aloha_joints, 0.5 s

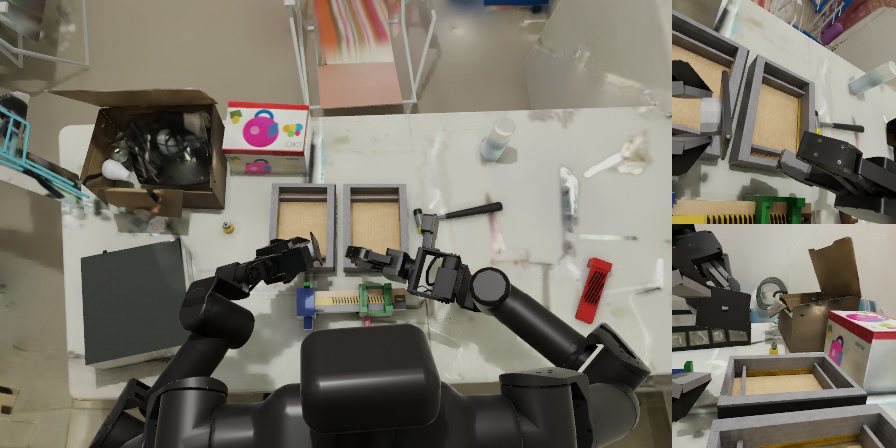R joints -13 -45 46 -103 -115 26 1, 357 -12 167, 33 90 -29, -2 -30 -95, 65. L joints 7 36 -22 -131 -24 38 -50, 371 99 171, 43 -56 -71, -90 -26 -34, 32. Camera 36 23 1308, 33 0 -94, -3 -100 -1
[0.120, 0.622, -0.392, -2.283, -0.417, 0.661, -0.868, 0.30, -0.221, -0.794, 0.804, -1.802, -2.014, 0.459, 0.024, 0.61]

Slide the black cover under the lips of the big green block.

[0.272, 0.632, -0.158, -2.411, -0.342, 0.809, -0.904, 0.00, -0.360, -0.805, 0.861, -1.778, -1.900, 0.613, -0.005, 0.62]
